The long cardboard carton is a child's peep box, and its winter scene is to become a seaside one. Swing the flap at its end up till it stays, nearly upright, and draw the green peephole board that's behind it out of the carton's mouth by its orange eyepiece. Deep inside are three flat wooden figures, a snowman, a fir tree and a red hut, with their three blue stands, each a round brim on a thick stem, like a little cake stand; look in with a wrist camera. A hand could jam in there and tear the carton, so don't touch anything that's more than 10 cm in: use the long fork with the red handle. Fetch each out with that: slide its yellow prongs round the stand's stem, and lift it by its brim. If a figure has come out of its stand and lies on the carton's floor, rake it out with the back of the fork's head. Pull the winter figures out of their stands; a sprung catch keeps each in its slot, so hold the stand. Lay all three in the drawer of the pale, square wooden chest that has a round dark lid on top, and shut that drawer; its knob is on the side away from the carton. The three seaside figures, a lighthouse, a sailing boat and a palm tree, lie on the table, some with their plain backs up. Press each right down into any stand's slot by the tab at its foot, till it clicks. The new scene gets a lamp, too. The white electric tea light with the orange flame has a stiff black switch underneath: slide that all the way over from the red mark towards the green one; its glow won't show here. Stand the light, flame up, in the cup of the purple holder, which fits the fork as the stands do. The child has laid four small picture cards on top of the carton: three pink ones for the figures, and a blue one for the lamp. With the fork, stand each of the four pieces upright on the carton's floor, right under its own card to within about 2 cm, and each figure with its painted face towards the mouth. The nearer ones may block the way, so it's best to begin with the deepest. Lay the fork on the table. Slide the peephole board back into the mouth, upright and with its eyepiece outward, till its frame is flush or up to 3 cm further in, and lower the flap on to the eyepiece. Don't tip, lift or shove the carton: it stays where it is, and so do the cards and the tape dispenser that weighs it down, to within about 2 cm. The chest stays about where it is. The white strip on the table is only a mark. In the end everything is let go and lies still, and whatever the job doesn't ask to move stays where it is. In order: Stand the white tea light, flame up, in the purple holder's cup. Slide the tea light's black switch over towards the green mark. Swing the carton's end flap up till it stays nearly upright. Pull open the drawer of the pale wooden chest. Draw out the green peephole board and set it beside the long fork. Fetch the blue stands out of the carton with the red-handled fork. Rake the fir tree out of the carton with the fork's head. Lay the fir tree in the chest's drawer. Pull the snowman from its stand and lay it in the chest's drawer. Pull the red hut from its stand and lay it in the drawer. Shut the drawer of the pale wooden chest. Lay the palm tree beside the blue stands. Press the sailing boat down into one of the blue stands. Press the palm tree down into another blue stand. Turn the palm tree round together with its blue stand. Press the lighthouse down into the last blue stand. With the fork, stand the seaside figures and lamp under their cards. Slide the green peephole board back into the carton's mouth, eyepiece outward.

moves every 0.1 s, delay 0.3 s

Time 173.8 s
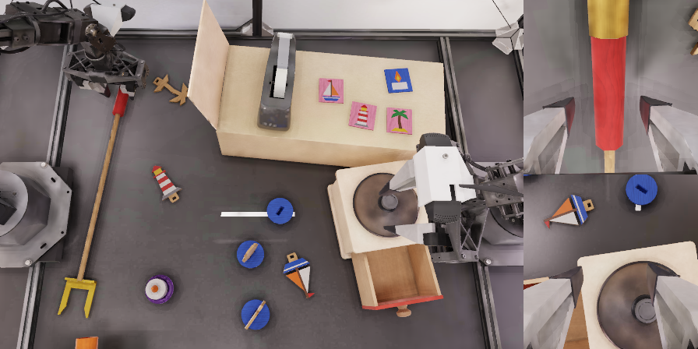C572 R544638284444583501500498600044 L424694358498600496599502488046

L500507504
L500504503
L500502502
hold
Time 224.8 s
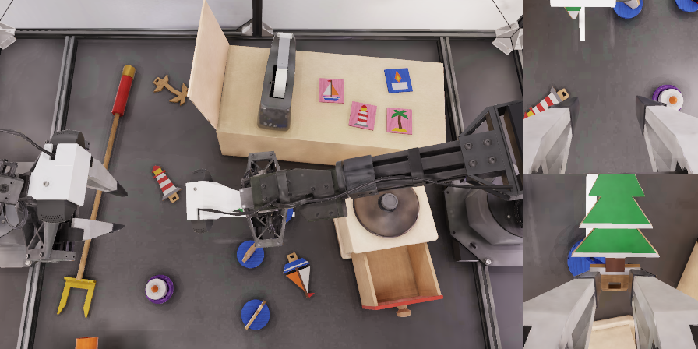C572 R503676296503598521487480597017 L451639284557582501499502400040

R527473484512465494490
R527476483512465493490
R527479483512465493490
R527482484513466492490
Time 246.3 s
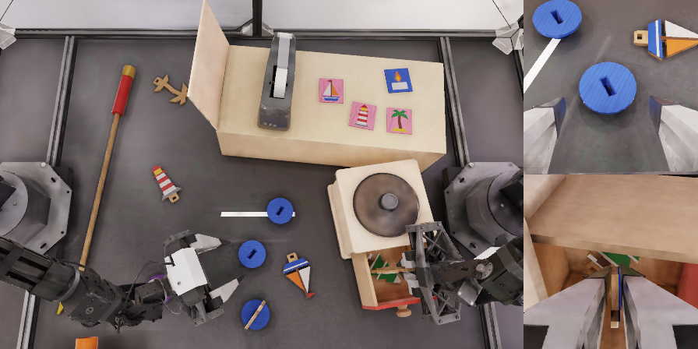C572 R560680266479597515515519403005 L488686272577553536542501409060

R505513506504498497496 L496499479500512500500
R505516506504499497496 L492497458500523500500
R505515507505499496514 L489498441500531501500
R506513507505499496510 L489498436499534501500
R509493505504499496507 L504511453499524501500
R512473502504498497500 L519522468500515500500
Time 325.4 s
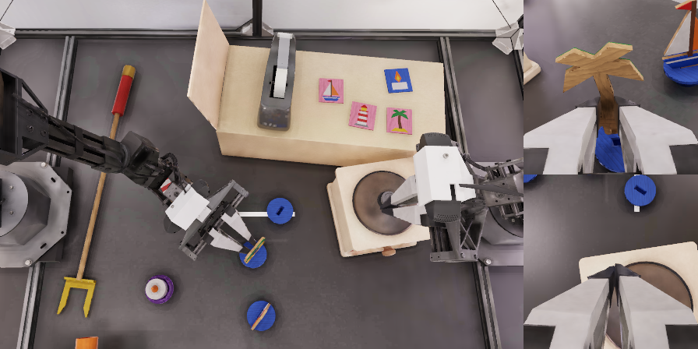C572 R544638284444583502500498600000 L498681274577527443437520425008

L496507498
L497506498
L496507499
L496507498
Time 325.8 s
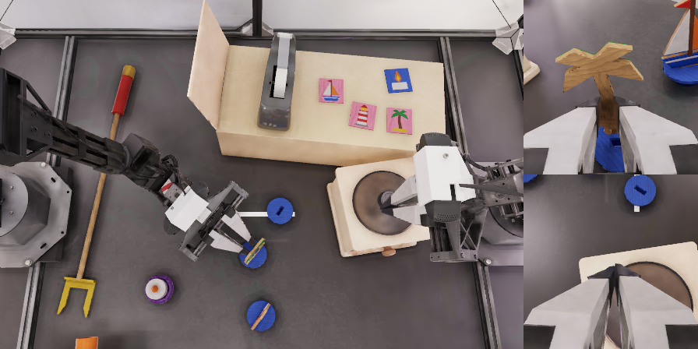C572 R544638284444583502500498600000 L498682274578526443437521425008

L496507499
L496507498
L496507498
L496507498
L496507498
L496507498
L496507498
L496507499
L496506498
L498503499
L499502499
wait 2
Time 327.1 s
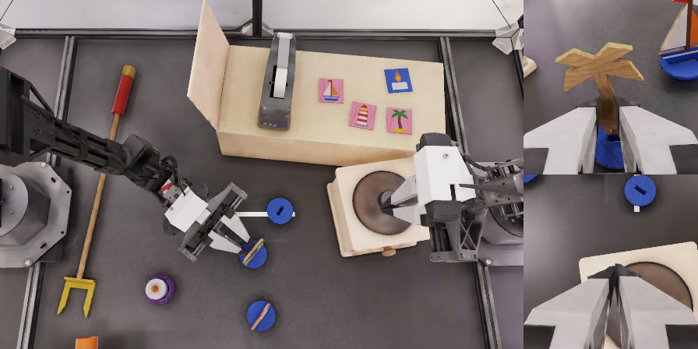C572 R544638284444583502500498600000 L497683274577527443437520425008

hold
L500502500
L500504500
L499506501
L500505500
L500505500
L501506502
L501506502
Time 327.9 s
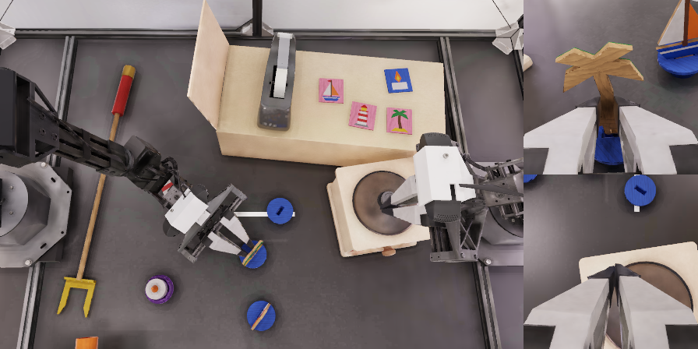C572 R544638284444583502500498600000 L497685273577528442437520425008

L501505501
L502504501
L502506501
L502505501
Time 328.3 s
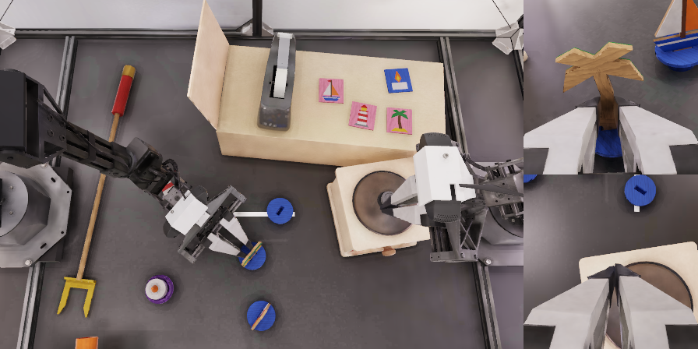C572 R544638284444583502500498600000 L496687273577528442437520425008

L502506502
L502508501
L501510501
L500500500500500500492
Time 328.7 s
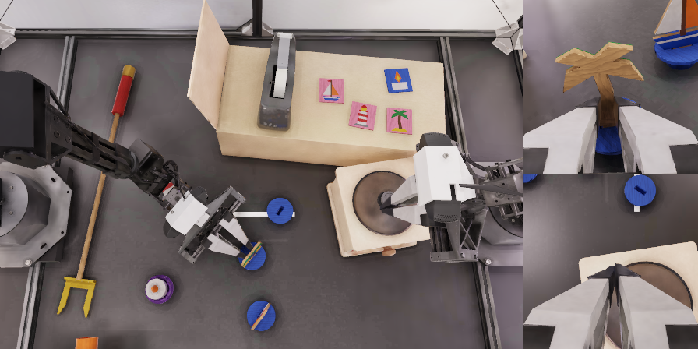C572 R544638284444583502500498600000 L496688273577526442437520425008

L500500500
hold
hold
L499502500500500501520
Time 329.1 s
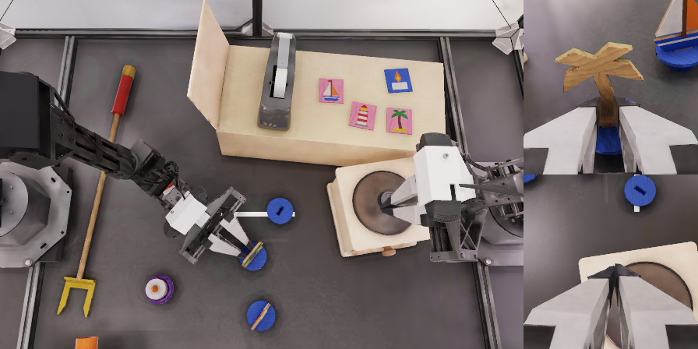C572 R544638284444583502500498600000 L497688273577525442437520425008

L499502499500500501520
L499502500500500501516
hold
hold
hold
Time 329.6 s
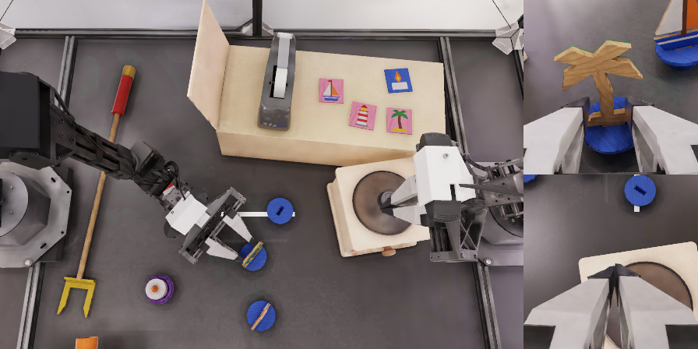C572 R544638284444583502500498600000 L497688273577525442437520425026

hold
L491495506
L484488512
L484473514
L489461515
L494467513499489506500
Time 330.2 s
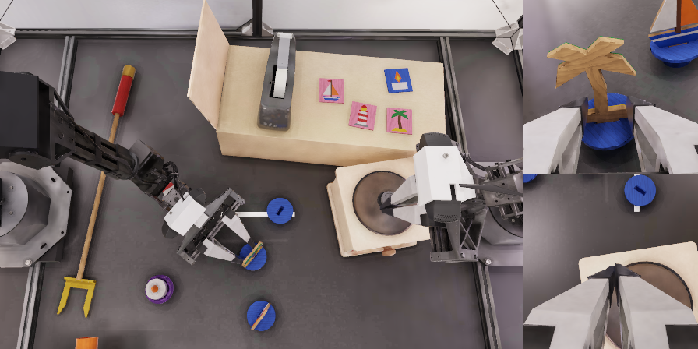C572 R544638284444583502500498600000 L495688273576526441436519426027

L497477512497478513500
L499485510496472518500
L498490506495472521500
L500491506494473523500
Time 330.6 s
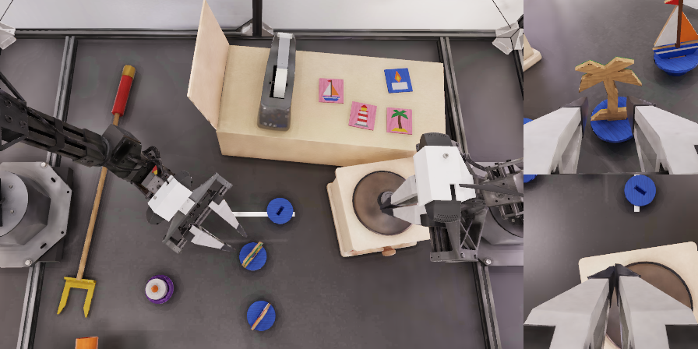C572 R544638284444583502500498600000 L491679278580530447442515420027

L501492506494473524500
L506487503495473523500
L511483501495473523500
L512480498494473523500
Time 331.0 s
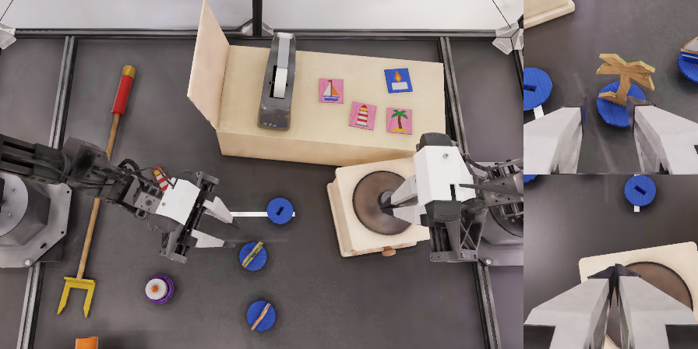C572 R544638284444583502500498600000 L489677280582551473470498405027

L512478496494472522500
L512479494494473522500
L511481492495474522500
L509487491494474523500
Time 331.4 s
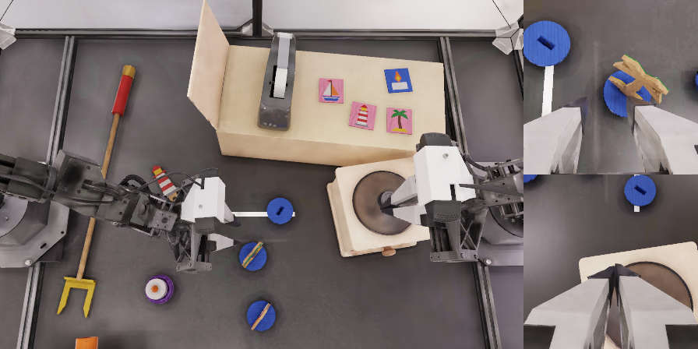C572 R544638284444583502500498600000 L490675281570571493501489401027

L508491488493474524500
L507497487492475525500
L507500486491476525500
L509506488490476525500
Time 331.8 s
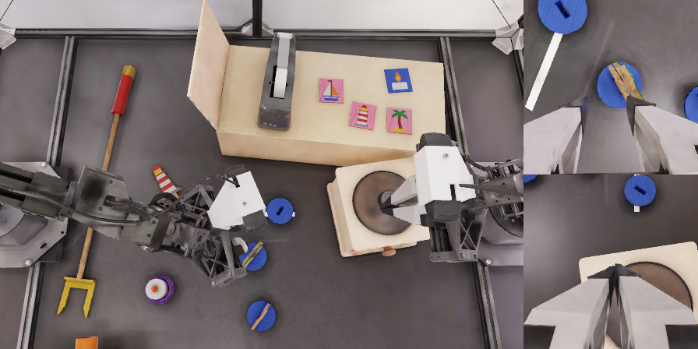C572 R544638284444583502500498600000 L491671279542590508542489410027

L511510490489477525500
L509505498493484516500
L507498503497492506500
L507493502499497500500
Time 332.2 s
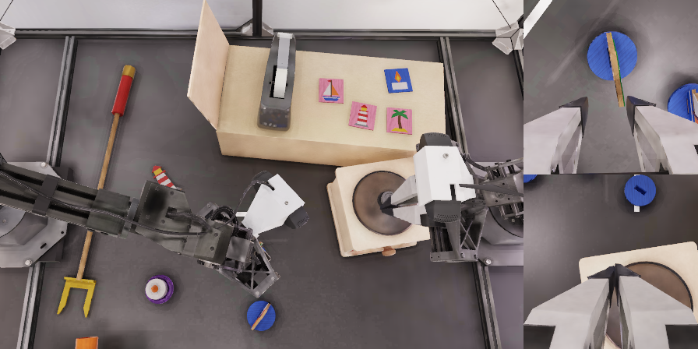C572 R544638284444583502500498600000 L492674273508599506568499427027

L506493501
L506492503
L506492503
L506492503
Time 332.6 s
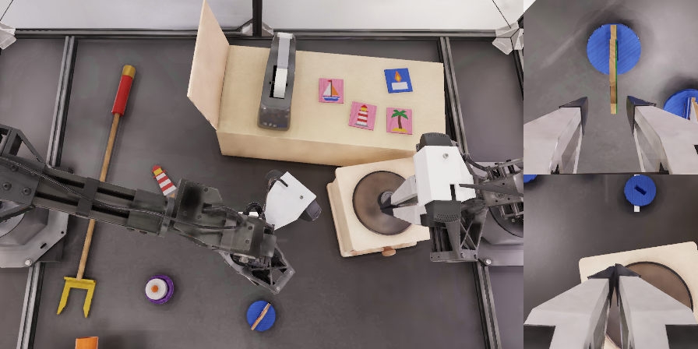C572 R544638284444583502500498600000 L492677272497600502575504433027

L507492502
L506492503
L505494503
L504495503
L504495503
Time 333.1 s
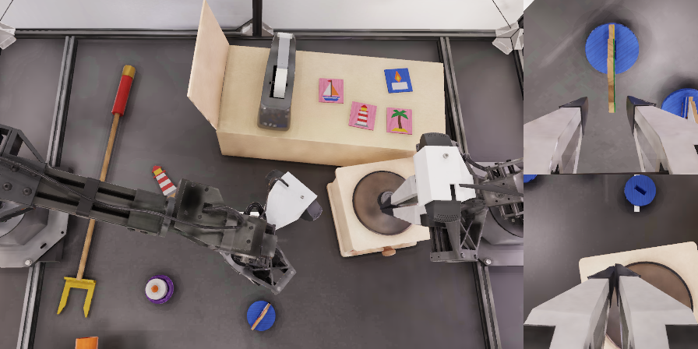C572 R544638284444583502500498600000 L493676272497600502575504434027

L504495504
L504495504
L503496503
L503497502
L502497502
L502497502
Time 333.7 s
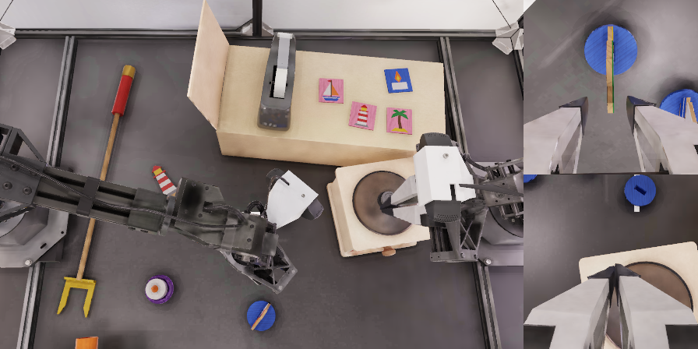C572 R544638284444583502500498600000 L493675272497600502575503434027

L502497502
L502497502
L502497502
L502497501
L501497501
L501498501
L501498501
L503510502
L506521503
L505529502
L500532502
L497522501
L496513502
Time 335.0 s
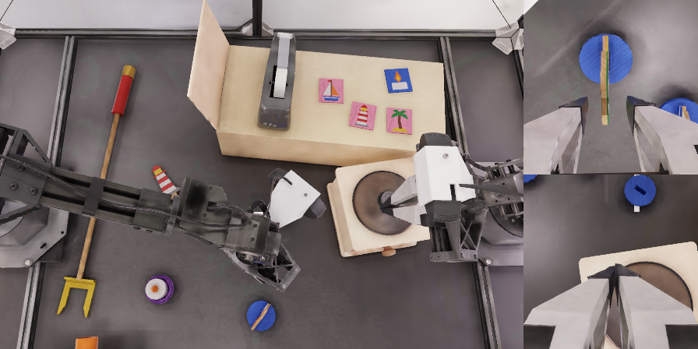C572 R544638284444583502500498600000 L495677273499600502575502434027

L496507501500500501472
L496506502500500501472
L496505502500500501485
L496505501
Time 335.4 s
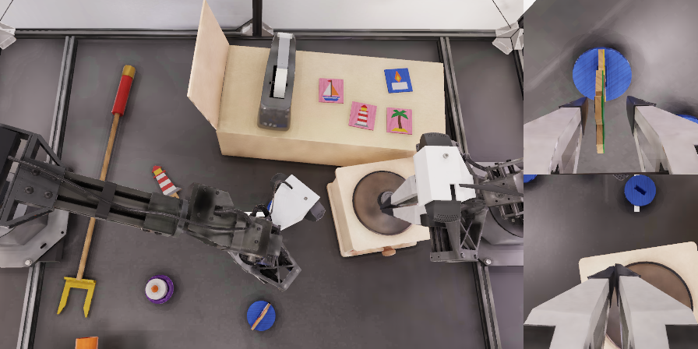C572 R544638284444583502500498600000 L496684273499600502576502435021

L496505501
L496504501
L496499501500508501496
L496493501500515501496
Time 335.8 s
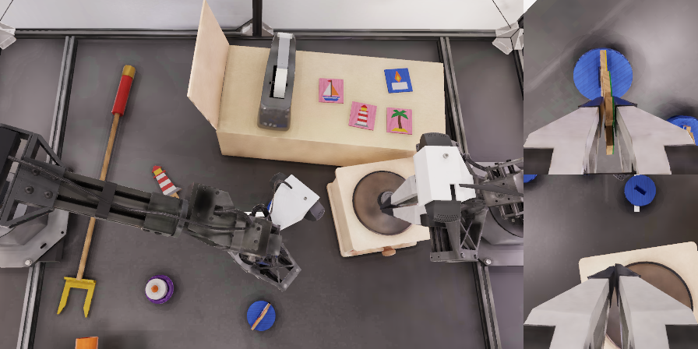C572 R544638284444583502500498600000 L496684273499600502576502435005

L496493501500533501496
L497494501500548500496
L500493499499556499496
L500493499499557499496
L500494499499558499496
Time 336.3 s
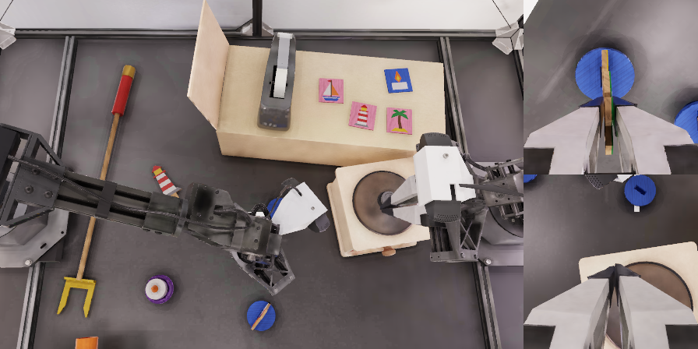C572 R544638284444583502500498600000 L495684274498600502554503416004

L500494500499557499496
L500494500499557499496
L499494499499557499496
L499494499499558499496
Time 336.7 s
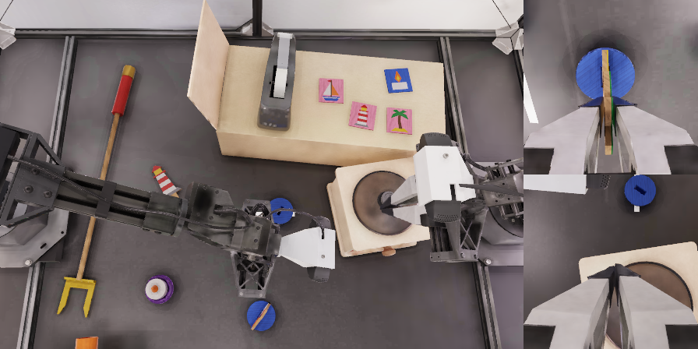C572 R544638284444583502500498600000 L496684274498600501492501400004

L499494500499557499496
L499494500499557499496
L499494500499557499496
L499495500499558499496
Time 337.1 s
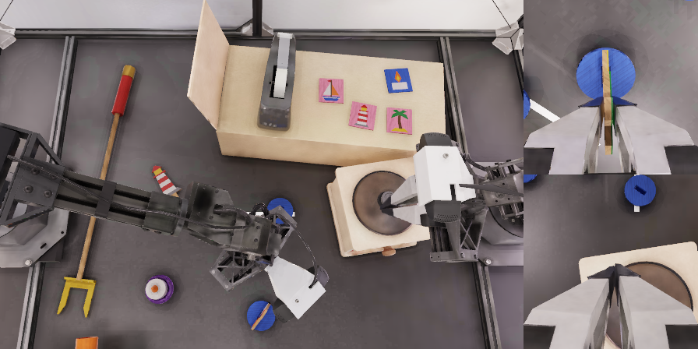C572 R544638284444583502500498600000 L496684274498600501421499439004

L499495499499557499496
L499495499499556499496
L499496499499556499496
L499501499499535499496
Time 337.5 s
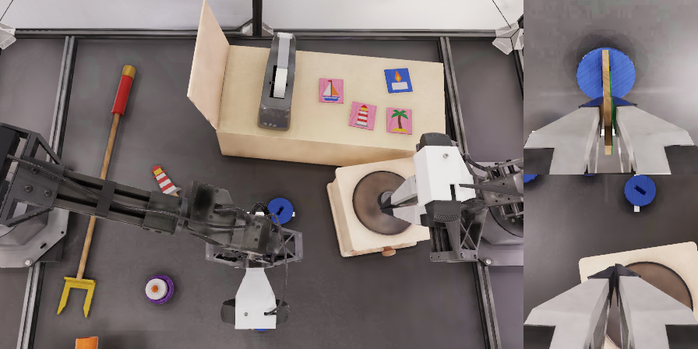C572 R544638284444583502500498600000 L496684273498600500400498509004

L499508499499515499496
L497507500499503500496
L496505500
L495506500
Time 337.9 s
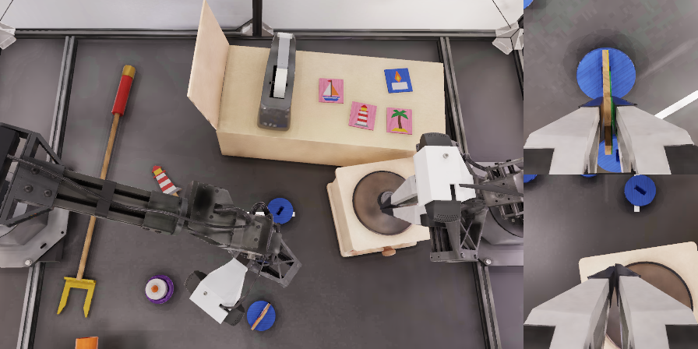C572 R544638284444583502500498600000 L497684273498600500420499560004

L496505500
L495505500
L495506500
L495505500
L496505500
L495505500
L495505500
L495505500
L495505500500501502524
L495505500499501502524
L495505500499501502518
L496505500
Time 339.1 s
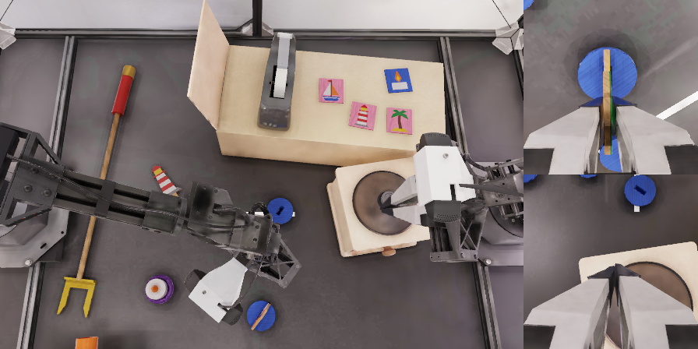C572 R544638284444583502500498600000 L497684273500600500422500562004

L495505500
L495505499
L495505499
L495487499
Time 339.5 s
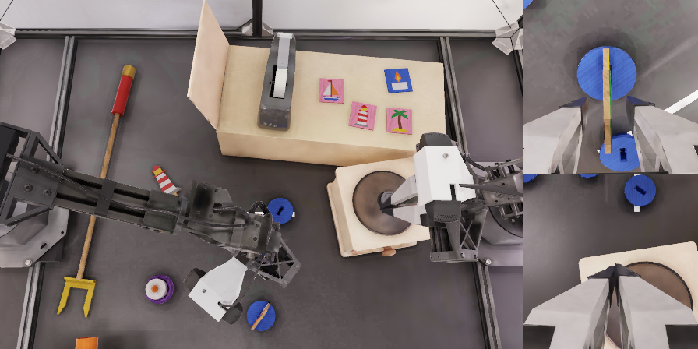C572 R544638284444583502500498600000 L497684273500600500422500563027

L496470500
L506469512499497501533
L516475524499494499533
L520485532499493499521
L519498535499493500500
L518506533499494500500
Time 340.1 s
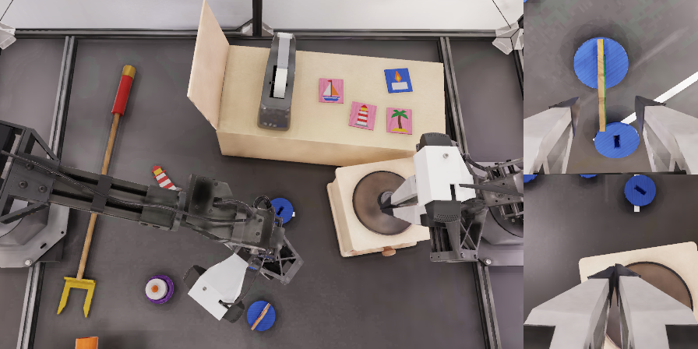C572 R544638284444583502500498600000 L498678275497600500421498561048

L516510530499495500500
L514508525499496500500
L508505514
L504509506
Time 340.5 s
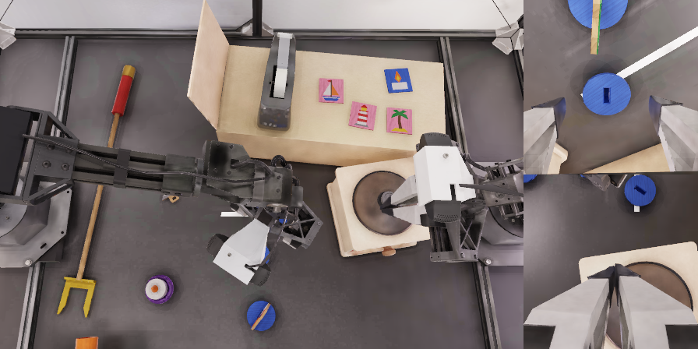C572 R544638284444583502500498600000 L504676286498600500416499554060

L503513502
L503515501
L501514502499500500500
L500512502
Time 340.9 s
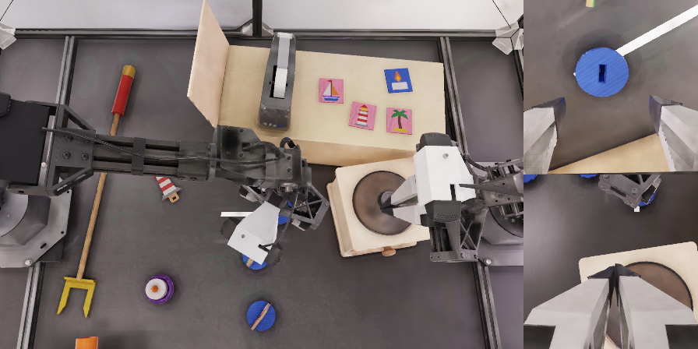C572 R544638284444583502500498600000 L508679293498600500414499550060

L498512501
L497513501
L498512500
L497513500
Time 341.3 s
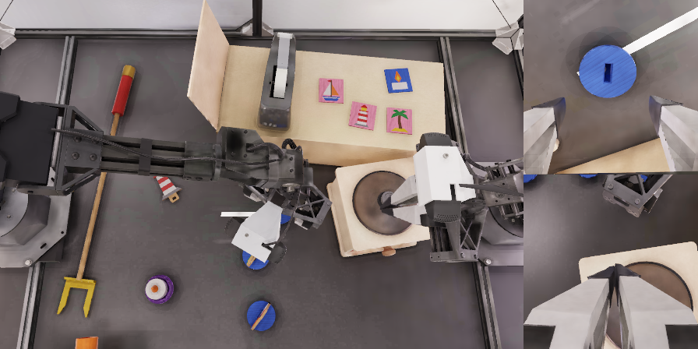C572 R544638284444583502500498600000 L509682294500600500414500550060

L497509500
L496507499
L496505498
L496505498
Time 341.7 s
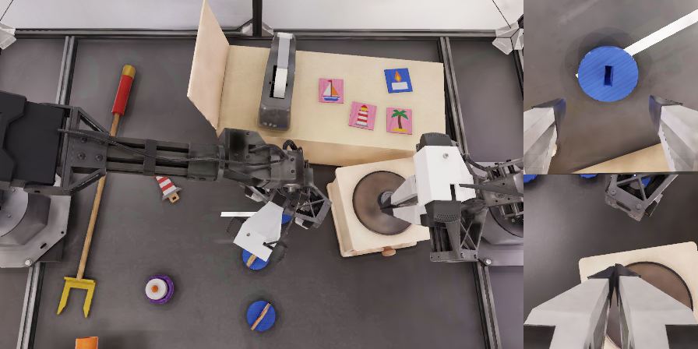C572 R544638284444583502500498600000 L510685295500600500413500550060

L495505498
L496504498
L496504498
L496504498
L496504498
L496504498
L496504498
L496504498
L496503498
L496504498
L496503498
L496504498
L496503498
L497503498
hold
L499510500
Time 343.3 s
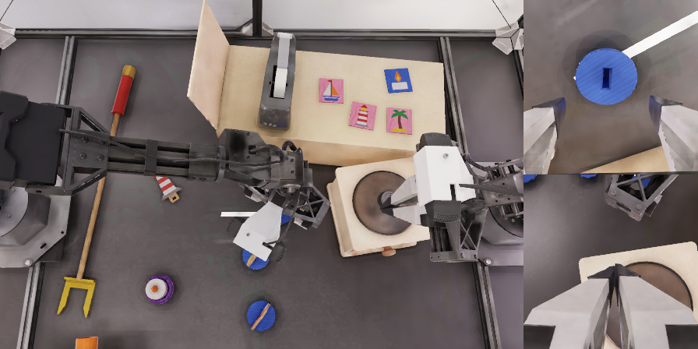C572 R544638284444583502500498600000 L509686295499600500413500550060

L500518500
L500518500
L500516500
L499514500
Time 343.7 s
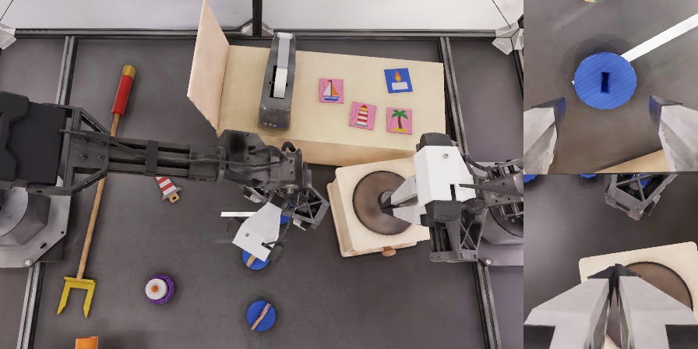C572 R544638284444583502500498600000 L509688295499600499414499550060

L499513500
L499509500
L499508500
L499508500
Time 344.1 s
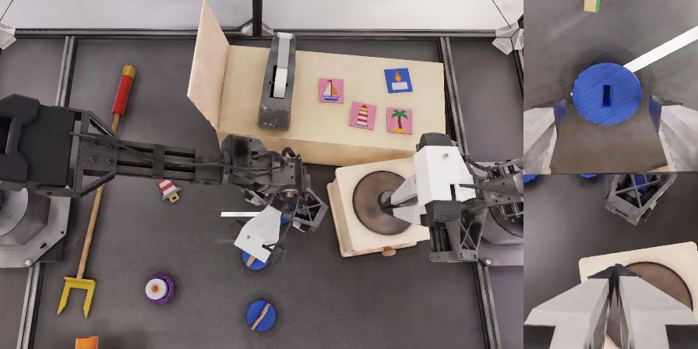C572 R544638284444583502500498600000 L509693295499600499414500551060

L499509500
L498510500
L498508500
L499506500
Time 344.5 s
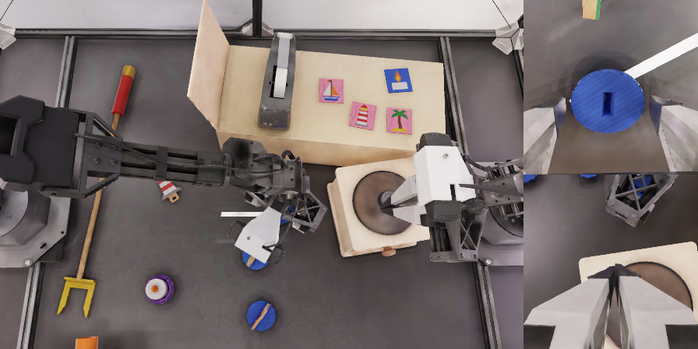C572 R544638284444583502500498600000 L509696295499600499414500551060

L499502500
hold
hold
hold
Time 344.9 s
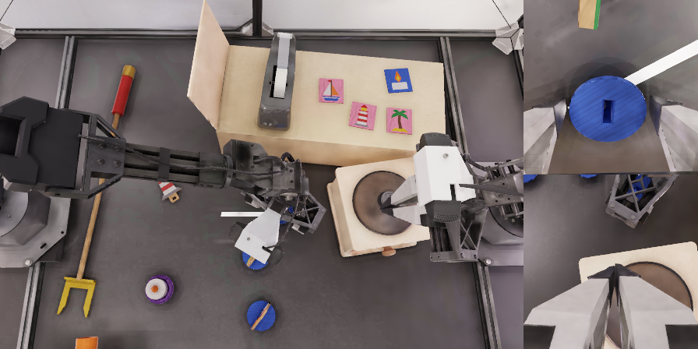C572 R544638284444583502500498600000 L509698295499600499414500551060

L500500501500499500480
L500500500500499500480
L500500500500499500488
L500500500500499500490
L500500500500499500490
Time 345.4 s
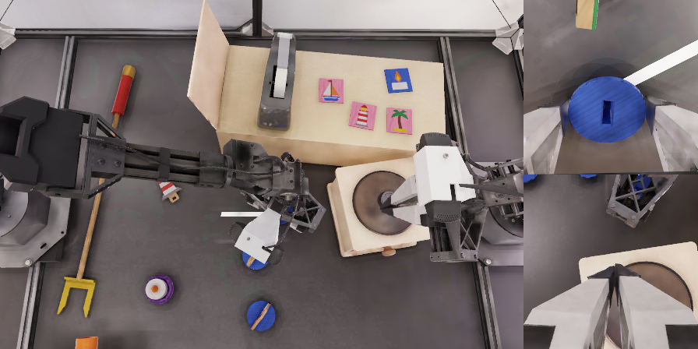C572 R544638284444583502500498600000 L509698295499600499414499550052

L500500500500500500490
L500496500
L500492500
L501492495500489500490
L503493491500478500490
L504496488501477499490
L506498488501481498490
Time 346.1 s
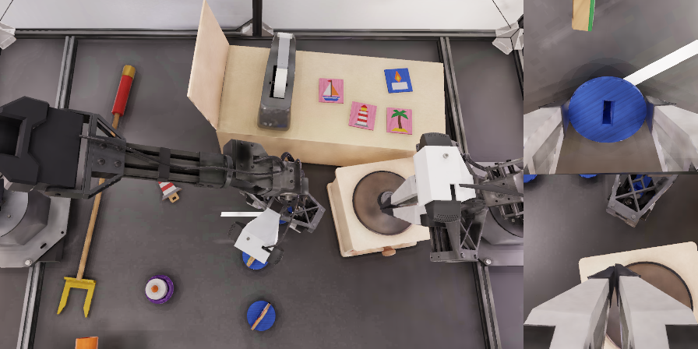C572 R544638284444583502500498600000 L508698295498600499413499549051

L506501489501490498490
L505505492500497499490
L504504496
L504503496
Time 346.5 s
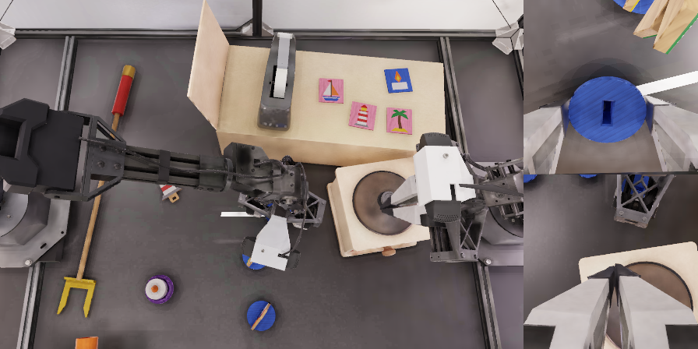C572 R544638284444583502500498600000 L508698294497600499403497526051

L503504495
L503504495
L503504495
L502504495
L503503495
L502504495
L502504495
L503503496
L503503495
L502503496500500499514
L502503495500500499510
L502503495500500500508
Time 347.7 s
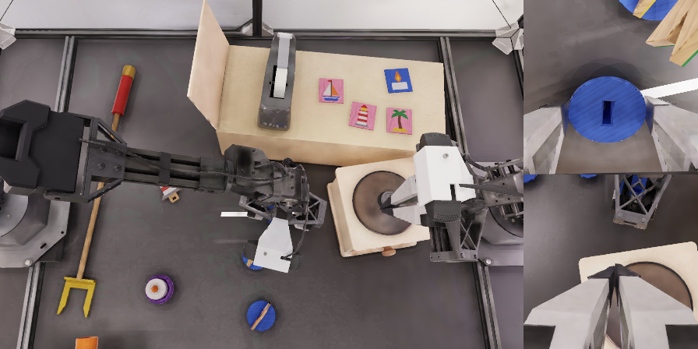C572 R544638284444583502500498600000 L509698293498600499403498523051

L501501495
L501501495
L501499495
L501480495
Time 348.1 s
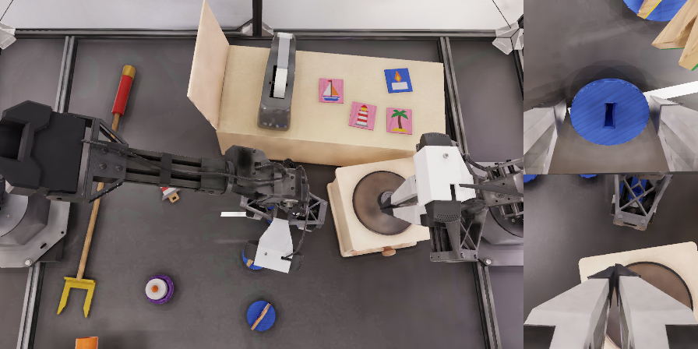C572 R544638284444583502500498600000 L509699293499600499403499523059

L502461495
L497452496500491498488
L493448496499481497488
L485464496499472497493
L477480495499468499500
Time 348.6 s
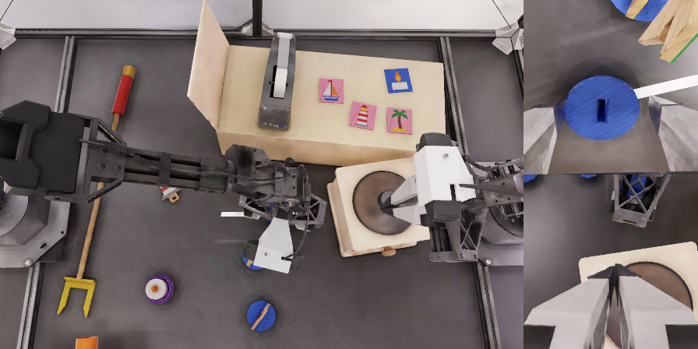C572 R544638284444583502500498600000 L508697293495600500403495523060

L475490494499466499500
L476492495499465498500
L476494494499465498500
L475495494499465498500
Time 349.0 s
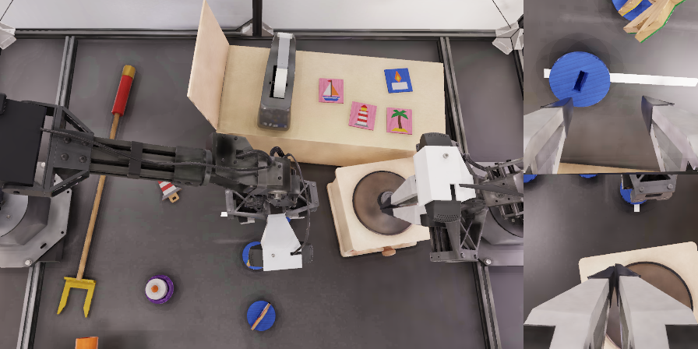C572 R544638284444583502500498600000 L502685292497600498401496485049

L475496493499465499500
L475496492499465499500
L474496493499465499500
L474497493499465499500
